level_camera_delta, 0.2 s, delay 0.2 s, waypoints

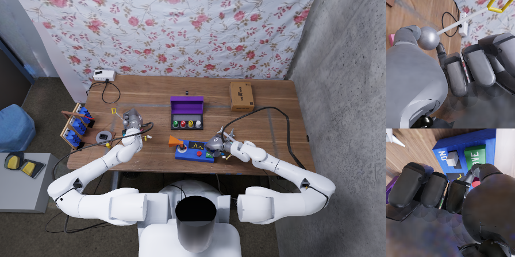R 123 1228 523, 1 100 0, 52 0 -85, 0, tips -48 -160 222, -50 -164 224, -21 -142 134, -1 -145 130, 17 -145 120. L -356 1141 672, -86 46 24, 20 -15 97, 33, tips -77 146 216, -79 194 217, -35 150 115, -16 152 116, 7 158 113. Camera 1306, 2 87 49, 100 -2 0

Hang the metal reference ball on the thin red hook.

R501500500500500500500t500501500i500500500m500500500r500500500l500500500 L448512478505502522467i500501500l500500500
